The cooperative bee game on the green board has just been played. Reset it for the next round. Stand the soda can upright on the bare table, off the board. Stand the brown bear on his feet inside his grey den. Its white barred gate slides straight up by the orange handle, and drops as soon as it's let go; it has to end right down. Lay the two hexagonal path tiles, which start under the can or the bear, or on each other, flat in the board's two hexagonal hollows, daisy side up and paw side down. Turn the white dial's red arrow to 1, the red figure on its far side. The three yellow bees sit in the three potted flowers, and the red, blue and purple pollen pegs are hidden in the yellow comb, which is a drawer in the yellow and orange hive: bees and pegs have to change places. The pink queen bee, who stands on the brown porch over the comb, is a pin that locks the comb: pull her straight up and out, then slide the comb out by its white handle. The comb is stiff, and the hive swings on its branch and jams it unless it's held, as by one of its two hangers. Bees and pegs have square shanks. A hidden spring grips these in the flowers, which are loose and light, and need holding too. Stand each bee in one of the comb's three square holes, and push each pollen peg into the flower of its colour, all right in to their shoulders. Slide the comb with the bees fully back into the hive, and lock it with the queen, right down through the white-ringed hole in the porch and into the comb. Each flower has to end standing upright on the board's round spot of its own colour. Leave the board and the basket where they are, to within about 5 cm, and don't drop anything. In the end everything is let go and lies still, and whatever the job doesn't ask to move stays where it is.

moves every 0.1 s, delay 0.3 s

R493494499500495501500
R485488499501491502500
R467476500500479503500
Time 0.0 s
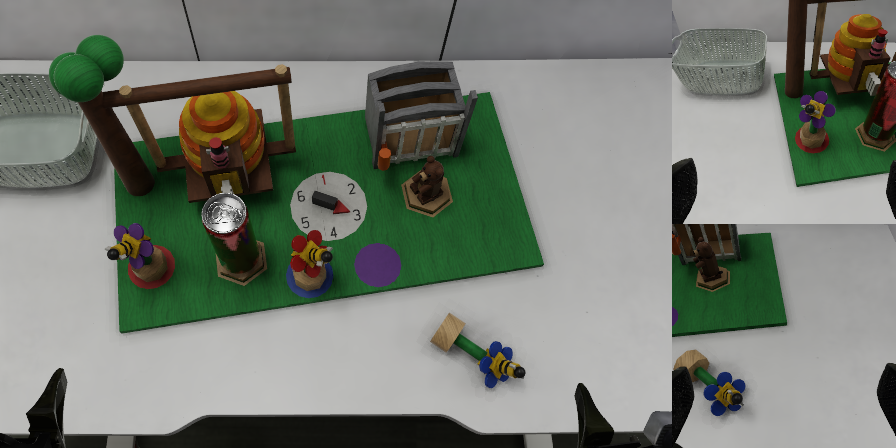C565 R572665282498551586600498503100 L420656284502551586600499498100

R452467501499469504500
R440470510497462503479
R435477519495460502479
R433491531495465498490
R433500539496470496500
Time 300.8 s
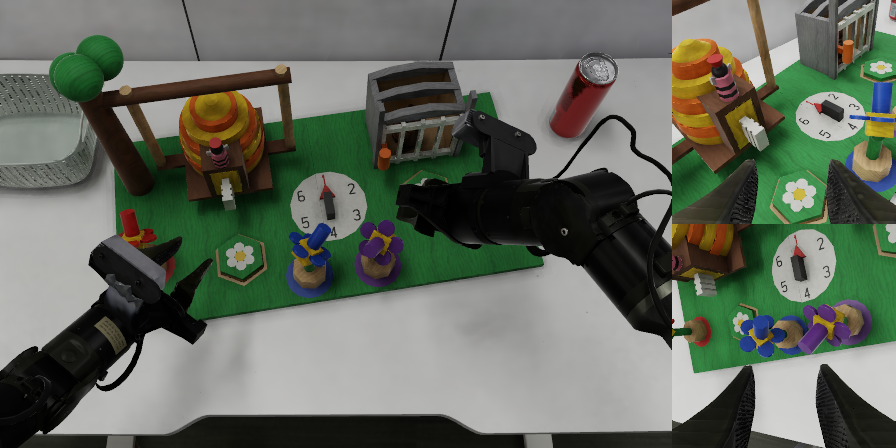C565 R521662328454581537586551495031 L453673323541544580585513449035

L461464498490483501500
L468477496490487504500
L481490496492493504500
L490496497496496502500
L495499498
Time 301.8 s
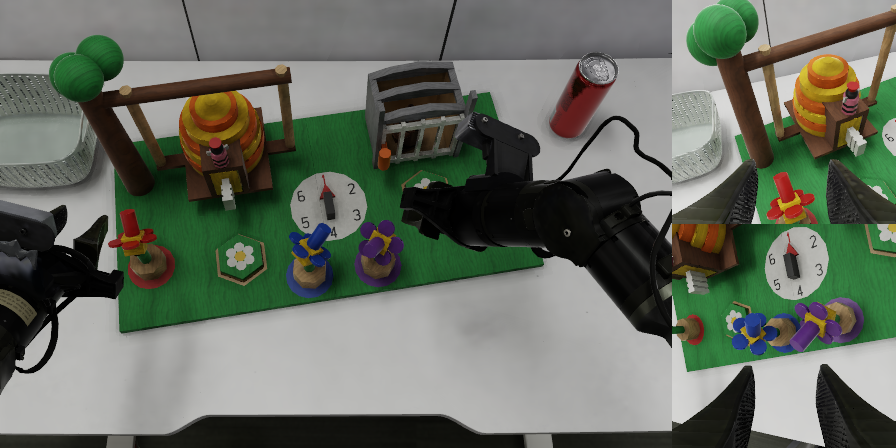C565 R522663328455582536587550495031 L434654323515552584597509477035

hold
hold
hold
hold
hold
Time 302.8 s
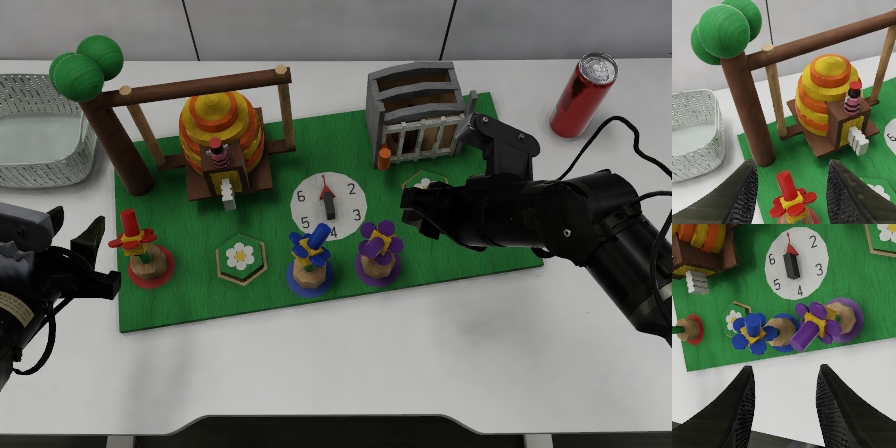C565 R522663328455582536587550495031 L433654323515552584597509477035

hold
hold
hold
hold
hold
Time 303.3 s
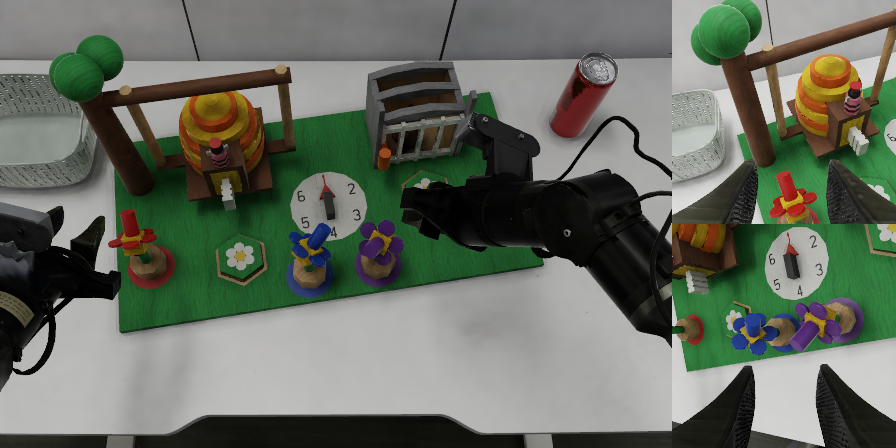C565 R522663328455582536587550495031 L433654323515552584597509477035

done
